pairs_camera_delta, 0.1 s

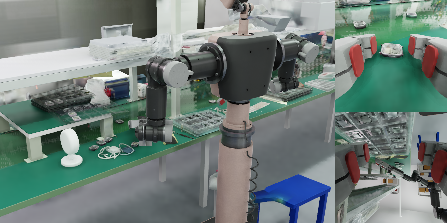R 329 -30 2246, -74 67 -11, 41 32 -85, 105. L -155 80 2226, -13 8 99, 99 -6 14, 73. Base. Camera 860, 0 -94 -34

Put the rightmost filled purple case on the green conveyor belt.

R: position x=+0 y=+0 z=+0 rotation rx=+0.0 ry=+0.0 rz=+0.0 grip=-1 | L: position x=-4 y=-18 z=-14 rotation rx=+0.1 ry=-1.2 rz=-0.6 grip=-13 | base forward=+0 left=+0 turn_left=+0.0
